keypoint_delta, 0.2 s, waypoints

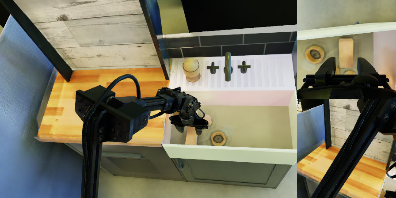R -65 733 306, -2 100 0, -97 -2 24, 40. Camera 803, -21 85 48, 97 24 0

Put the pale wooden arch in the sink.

R477449502518500497487501506
